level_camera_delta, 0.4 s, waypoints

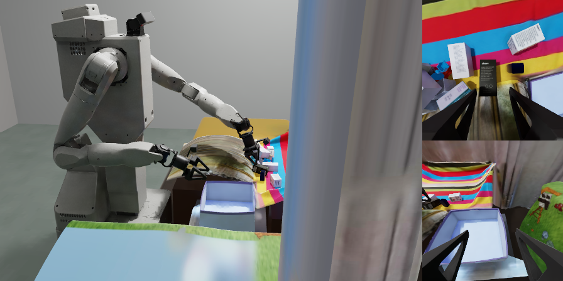R -25 703 1510, 92 38 -12, -13 0 -99, 89. L 237 786 1842, 37 92 -11, -29 0 -96, 62. Camera 866, 0 34 94, 100 0 0

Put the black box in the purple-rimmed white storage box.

R500500500 L523521499500498497499
